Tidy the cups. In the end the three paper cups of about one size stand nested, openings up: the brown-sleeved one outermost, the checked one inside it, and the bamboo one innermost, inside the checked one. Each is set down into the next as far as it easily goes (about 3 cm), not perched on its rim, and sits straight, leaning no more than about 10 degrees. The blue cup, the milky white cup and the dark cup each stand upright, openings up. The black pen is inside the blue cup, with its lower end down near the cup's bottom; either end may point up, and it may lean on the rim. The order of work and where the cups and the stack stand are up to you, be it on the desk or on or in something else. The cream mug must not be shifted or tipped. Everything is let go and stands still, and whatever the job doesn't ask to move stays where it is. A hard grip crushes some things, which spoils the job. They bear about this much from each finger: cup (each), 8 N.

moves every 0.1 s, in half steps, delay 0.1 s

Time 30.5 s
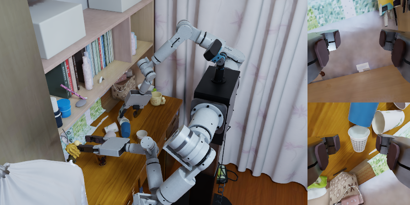C534 R455816672461588529410472466096e545655657 L396793575406515530466472410101e506793462 E500550

hold
R493512503
R485526506
R482540510
R479546513502498499500
R476556516
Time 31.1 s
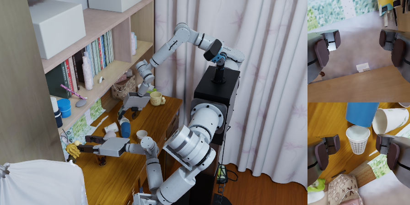C534 R451823674461587529411472465096e541661658 L396794575406515530467473410101e506793462 E500550

R474562520
R481552517e476550525
R488538512e482538525
R492522506
R496512502
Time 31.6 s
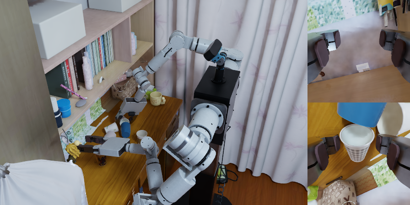C534 R446834678461587529411472464096e535672661 L396794575406515530467473410101e507793462 E500550

R498506501498500501495
R500504500500500500495
R499504503500500500495
R498504501500500500495e497506514
R499502503500500500495
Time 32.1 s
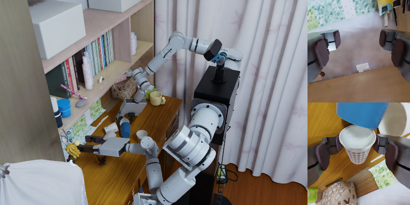C534 R445836679461587530411472464082e535674662 L396794575406515530467473410101e507793462 E500550

R499504498500500500495
hold
R500500500500500500495
R498500501500500500495e498502516
Re498504516
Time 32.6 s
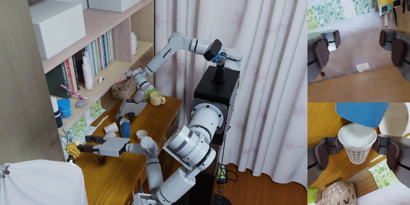C534 R445836679461587530411472464068e534675664 L396794575406515530467473410101e507793462 E500550

hold
hold
hold
hold
hold
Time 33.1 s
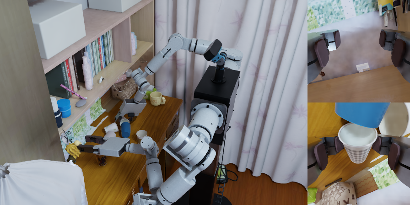C534 R445837678461587529411472464067e534675665 L396794575406515530467473410101e507793462 E500550

hold
hold
hold
R502496499
R502490499
R502476499
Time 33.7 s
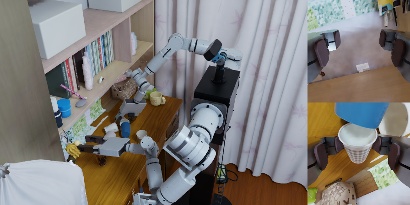C534 R445836678461587529411472464066e535674666 L396794575406515530467473410101e507793462 E500550

R502464499
R503456497497500499500
R507454495e515468531
R504460498497502499500
R503472497
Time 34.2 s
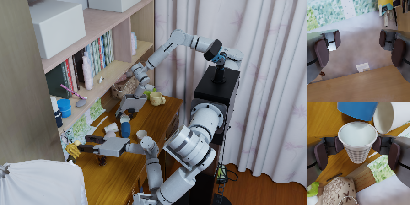C534 R446826678462588528411473464066e537668669 L396794575406515530467473410101e507793462 E500550

R502486499
R500496500
hold
hold
R501492497497500499500
R505486496
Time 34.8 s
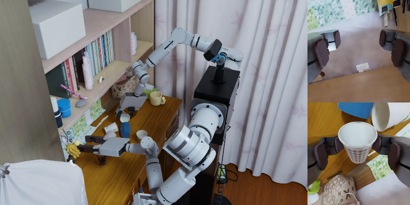C534 R447824678462588528410473465066e539666673 L396794575406515530467473410101e507793462 E500550

R512474493493500494500
R520462490488500492500
R533466475477504486500
R547474463470502480500
R553466435454508484500
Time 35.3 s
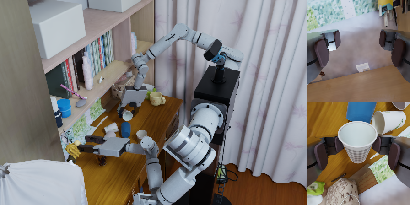C534 R455816671473595513408478468066e545664689 L396794575406515530467473410101e507793462 E500550

R563458417442516485500
R563446411431520485500
R559440408423522487500
R554436411417522482500
R556442410412520476500
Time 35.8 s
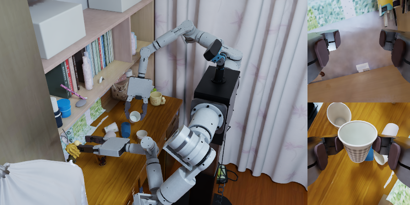C534 R472802645485587453402482498066e558677722 L396794575406515530467473410101e507793462 E500550

R548468422425516477500e527608560
R542494439440512475500e506592526
R530518457462506481500
R519536473478504490500
R510532487489502494500
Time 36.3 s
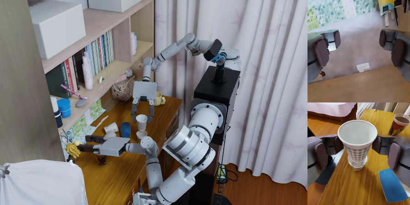C534 R481800630491557418401501512066e564700734 L396794576406515531466473410101e506793462 E500550

R503526497e486506488
R500514500e489492489
hold
hold
hold
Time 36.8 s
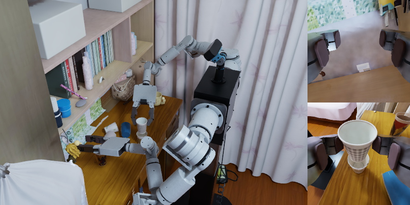C534 R482803630491555417401503512066e562704733 L396794576406515531466473410101e506793462 E500550

hold
R498508501
R496514502
R498522501
R500528500
R500520500
R502512499e492496492
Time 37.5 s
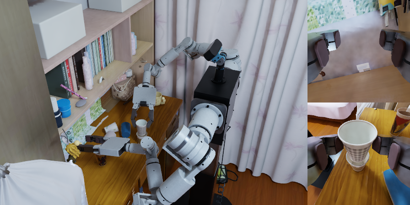C534 R481809630492556417401503512066e561706732 L396794576406515531466473410101e506793462 E500550

R500506500e492492492
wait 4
R500502500
R500502500
R500510500
R500514500
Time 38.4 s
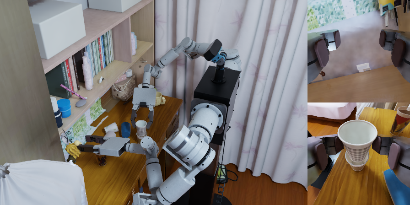C534 R480810630491555417401503513066e560706731 L396794576406515531466473410101e506793462 E500550

R502520499
R502524499
R501518497
R500512500
R500506500
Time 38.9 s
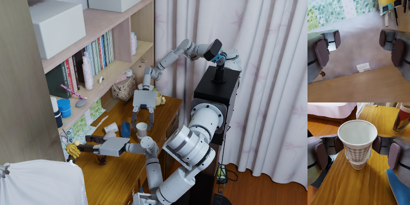C534 R481815630492555417401503512066e559709730 L396794576406515531466473410101e506793462 E500550

hold
hold
hold
R500500500498500501539
R500500500498500501539
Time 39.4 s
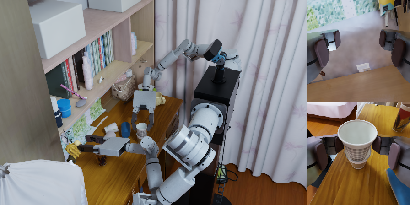C534 R481815630491555417401503512090e559709730 L396794576406515531466473410101e506793462 E500550

R501500502500500500511
hold
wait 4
R500490504
R500482511
R497458525502502499500
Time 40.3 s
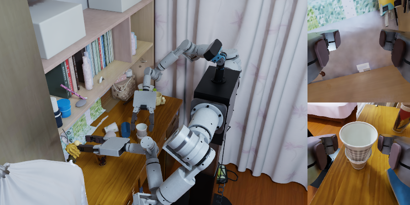C534 R481814631492555417401503512101e560707731 L396794576406515531466473410101e506793462 E500550

R498434536504502500500
R485428547510506504500
R472424553515510505500
R451454555528514505500e520398496
R430484551538520508500e508396477
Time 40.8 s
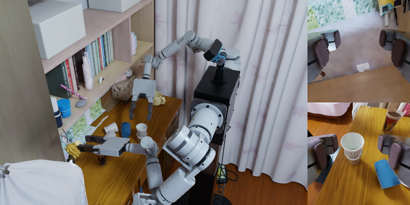C534 R475798644483565426402499521101e564691732 L396794576406515531466473410101e506793462 E500550

R411512537539520510500
R393524523538520512500
R384542503534518514495
R377554487530516515495
R401556481522510510496
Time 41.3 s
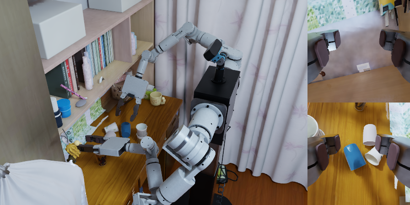C534 R445806649463582456409479537096e556677720 L396794576406515531466473410101e506793462 E500550

R430556473514504507495
R459544476508502503500
R480530484e478514472
R492514492
R501504497
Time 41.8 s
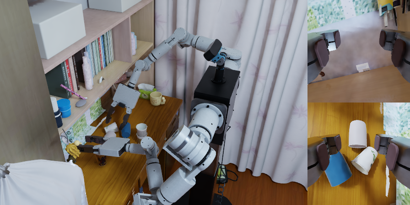C534 R435816644460584463411473536090e545681708 L396794575406515530467473410101e507793462 E500550

hold
hold
R493512494
R487526490500502500500
R483540481
R479548476
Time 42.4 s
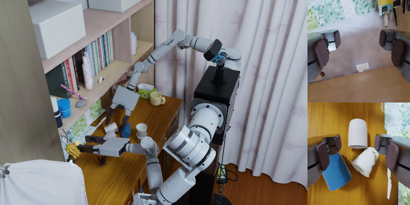C534 R432821642460584463411473537090e542685705 L396794575406515530466473410101e507793462 E500550

R475556471
R472564470
R477550477
R488536481
R493522488
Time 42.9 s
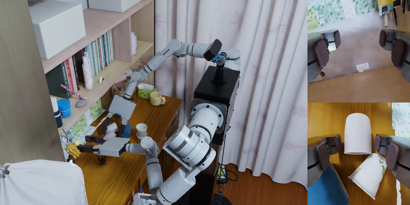C534 R426834637459584464411473537090e537697699 L396794575406515530467473410101e507793462 E500550

R495512493
R498506496500500500495
R498504496500500500495
R498504496500500500495
R499504498500500500495
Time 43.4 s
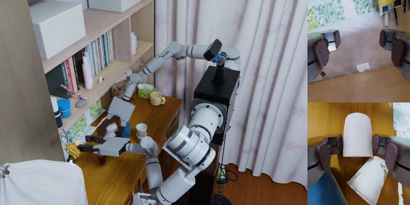C534 R425836636459584464411473537078e536699698 L396794576406515531466473410101e506793462 E500550

R499504498
R497504499500500500496
R500500500500500500495
R500500500
R505490507
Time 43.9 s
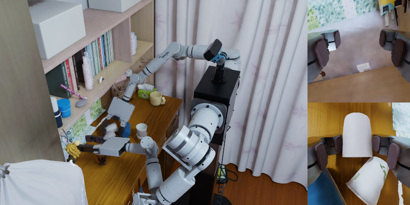C534 R424836636459584464411473538072e536700698 L396794576406515531466473410101e506793462 E500550

R507488506
R502494504e502494504
hold
hold
hold
R500498500
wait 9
R500482500
R502468499497502499500
